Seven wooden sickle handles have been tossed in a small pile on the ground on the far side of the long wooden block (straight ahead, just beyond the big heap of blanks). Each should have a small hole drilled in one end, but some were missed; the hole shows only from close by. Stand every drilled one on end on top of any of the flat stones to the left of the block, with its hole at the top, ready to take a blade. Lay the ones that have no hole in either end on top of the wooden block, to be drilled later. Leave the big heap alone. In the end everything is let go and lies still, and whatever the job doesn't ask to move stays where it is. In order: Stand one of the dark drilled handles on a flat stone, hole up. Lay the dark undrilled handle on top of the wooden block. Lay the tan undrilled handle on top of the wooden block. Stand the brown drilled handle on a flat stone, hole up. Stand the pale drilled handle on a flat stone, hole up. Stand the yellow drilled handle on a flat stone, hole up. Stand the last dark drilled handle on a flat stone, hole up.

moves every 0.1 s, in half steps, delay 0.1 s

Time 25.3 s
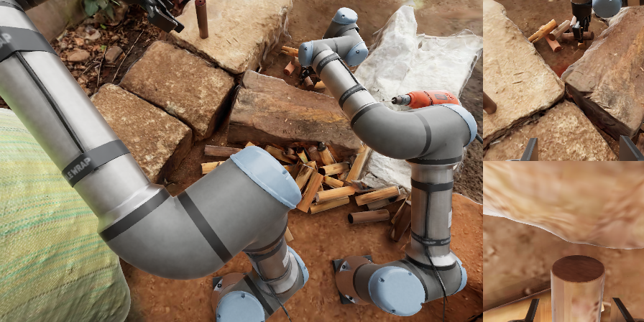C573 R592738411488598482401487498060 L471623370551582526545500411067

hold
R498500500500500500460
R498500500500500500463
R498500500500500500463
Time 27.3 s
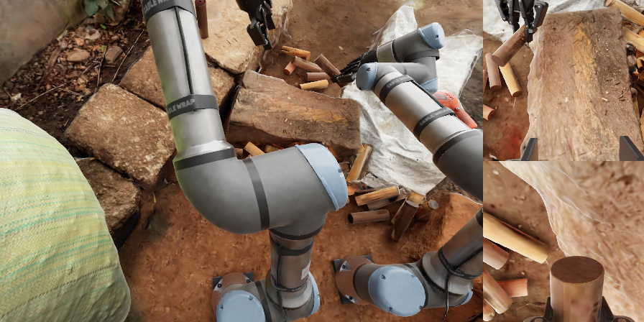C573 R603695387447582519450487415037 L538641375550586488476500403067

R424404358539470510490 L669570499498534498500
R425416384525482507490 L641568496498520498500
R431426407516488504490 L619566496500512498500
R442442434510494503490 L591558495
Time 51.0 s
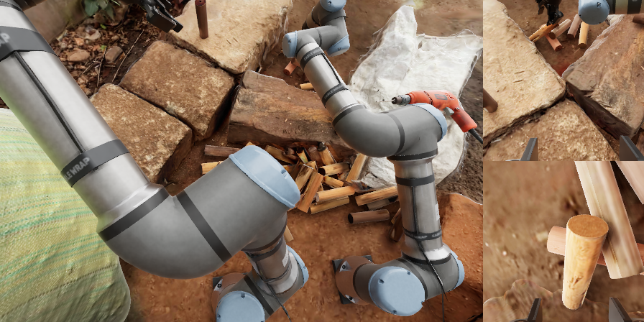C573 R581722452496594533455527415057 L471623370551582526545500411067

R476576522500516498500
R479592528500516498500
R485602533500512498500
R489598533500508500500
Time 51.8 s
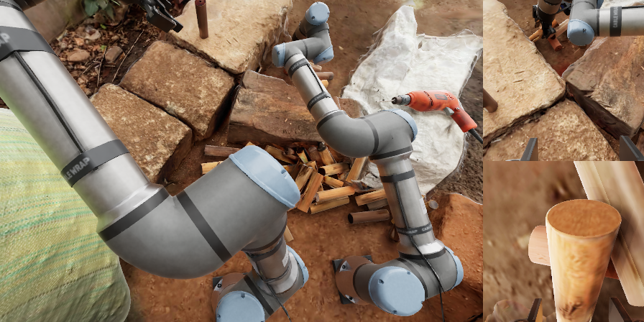C573 R578742459499594533449528418057 L471623370551582526545500411067

R499522506
R500512504
R500504502
R500502500500500500460
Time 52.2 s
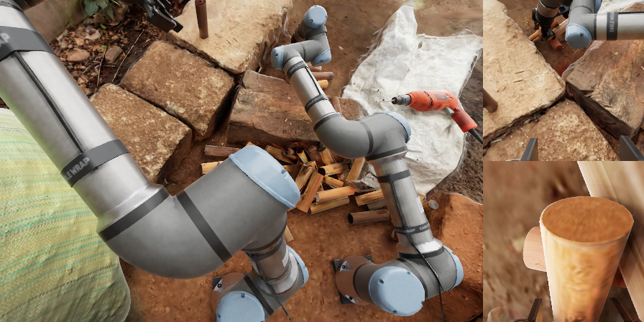C573 R578744460499594533449528418057 L471623370551582526545500411067

R500500500500500500460
R500498500500500500460
hold
R500498500500500500460
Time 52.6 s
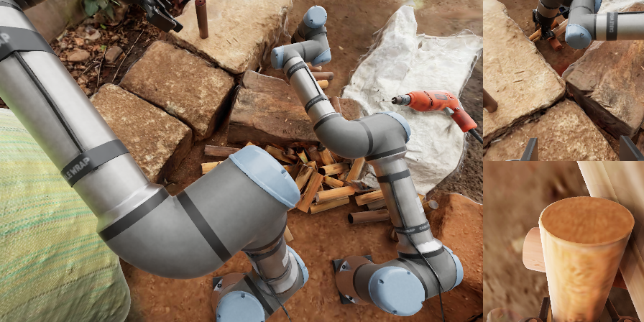C573 R578744460499594533449528418034 L471623370551582526545500411067

R500498500500500498466
R500498500500500498466
R509482493500500500466 L518504506
R520466484 L533510509
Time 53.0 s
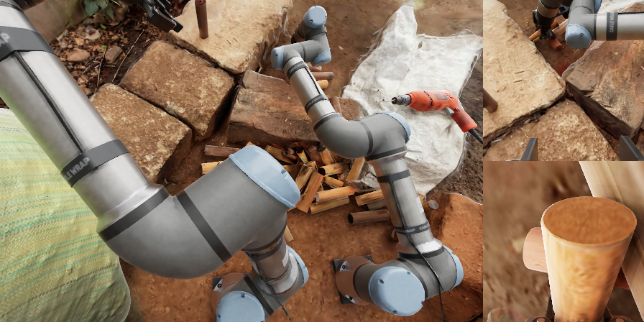C573 R578744460499594533449528418034 L471623370551582526545500411067

R543442468493488509490 L568520519
R566420458488476519490 L598526526
R584400438480454538490 L629536533
R598388421475436554490 L651544539
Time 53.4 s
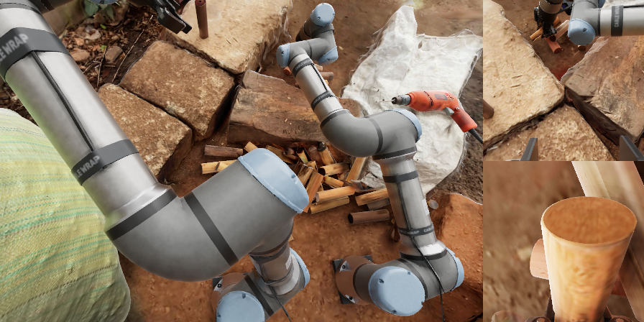C573 R584738456492595529453522414034 L479626373551582526545500411067

R594370401475424568490 L665552542500504498500
R586354386478418576490 L671558543500508498500
R565340374484422579490 L675562543501518492500
R547328366490428577490 L674564545503526488500
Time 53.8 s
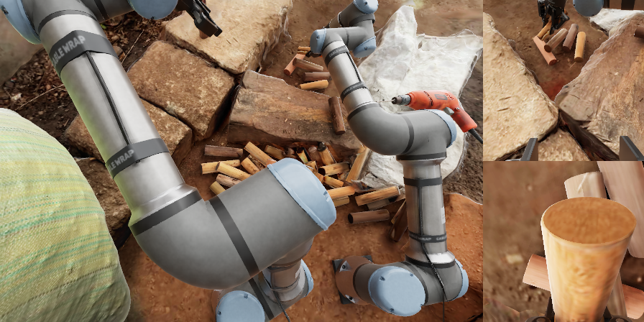C573 R595725443460591510480502402034 L498633378552582524543499410067

R522320361497440570490 L678556548506542478500
R502322358500452562490 L680552550509556469500
R476326355501464550490 L682550548509552471500
R458330355502474538490 L682548546509544473500
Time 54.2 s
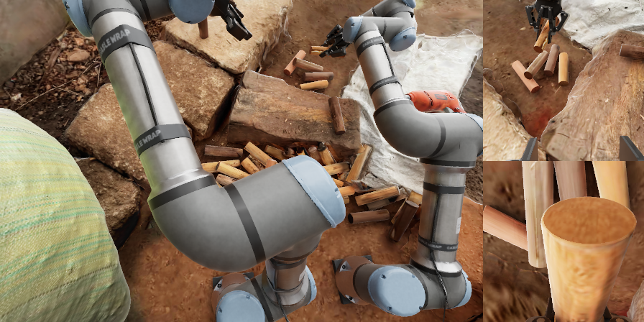C573 R597704426435576495505497400034 L520639384563576516526498404067

R437340359503482526490 L673552541506530480500
R425348362502488516490 L663558536505520486500
R416366375501494510490 L646558532503512492500
R411382387502496504490 L630560527500506496500
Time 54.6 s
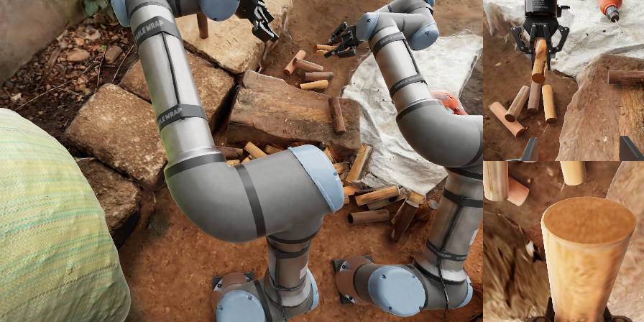C573 R590685410428568490512499401034 L540645389571570510514500401067

R417402405 L610556523
R423418420 L593552519
R436438437 L573542513
R448452453 L555534511
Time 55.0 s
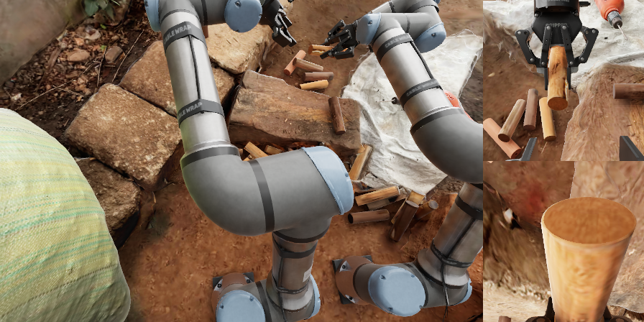C573 R580674399427568490513499401034 L553652392571570509513500401067

R465466468 L538524506
R478478482 L524516504
R487486489 L514510501
R492490495 L508506501
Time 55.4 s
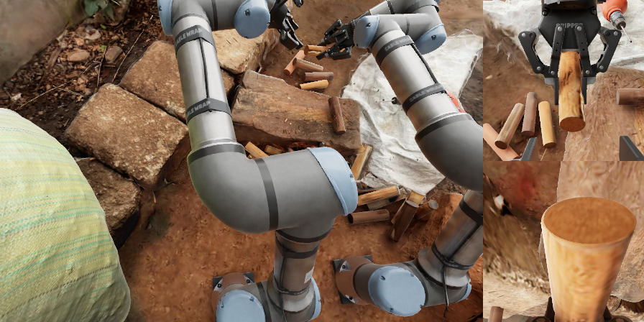C573 R576671395427568490513499401034 L557654392571570509513500401067

R496492498 L504504500
R496494498
R498494498
R498494500
R498494500
R498494500
R498494500
R498494500
R509506493502494498490 L482482498
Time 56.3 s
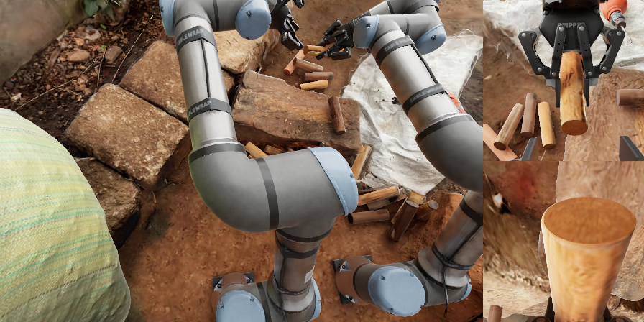C573 R576671395427568490513499401034 L557655392571570509513499401067

R521518488504488496490 L464468494
R512546457507466489490 L423440486
R501570428512444481490 L385416481502498502500
R483586390512420477490 L346408469499490508500
R468594360512400475490 L319404460499482514500
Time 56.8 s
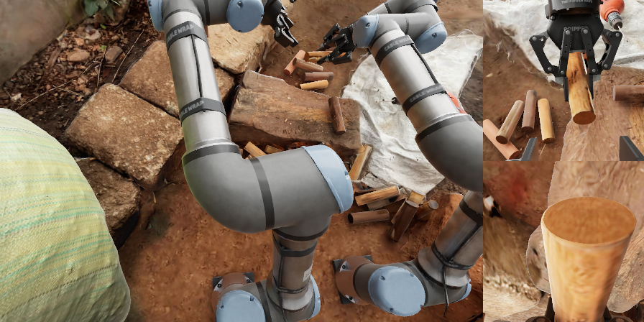C573 R577676389433572482528502404034 L548649391571570509514499401067

R467590344508392481490 L298414452494462523500
R472582336503388486490 L286422445491444533500
R485572346499396494490 L283422442491444531500
R496566355494406497490 L283422438493448527500
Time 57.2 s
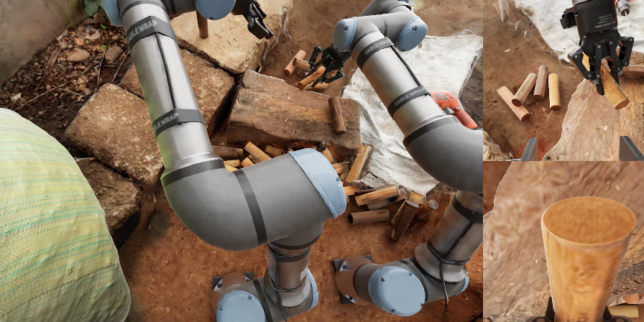C573 R573687371453578458567501426034 L523639385561577517529498404067

R506564382492426501490 L283422438496464518500
R509566406492442503490 L283424436499476512500
R510558437494462503490 L297432438499486506500
R508552461496476502490 L309438441502492504500
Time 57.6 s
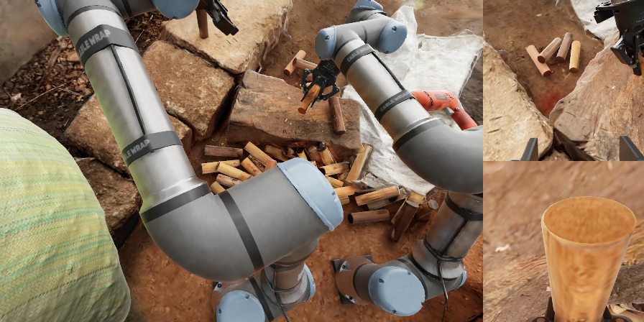C573 R573694357467576444586500449034 L497631378553582524543499410067

R506540477498486502490 L334448448
R503528488498492500490 L356460456
R503518494 L387470465
R500512496 L410478471
